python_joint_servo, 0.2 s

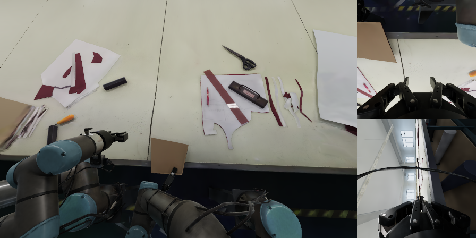R joints 174 -47 108 -62 -159 91, 159 21 47, 89 -45 -1, 1 3 -100, 5. L joints 24 -149 148 -102 -65 -63, 299 285 185, 47 0 -88, 0 100 0, 68. Camera 122 -10 794, 39 3 -92, 4 -100 -1
right.servo_j([3.033, -0.828, 1.887, -1.082, -2.781, 1.583])
right.gripper.move(0.005)
left.servo_j([0.413, -2.594, 2.590, -1.784, -1.128, -1.104])
left.gripper.move(0.068)

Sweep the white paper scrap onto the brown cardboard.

right.servo_j([3.067, -0.737, 1.827, -1.129, -2.783, 1.583])
right.gripper.move(0.000)
left.gripper.move(0.067)
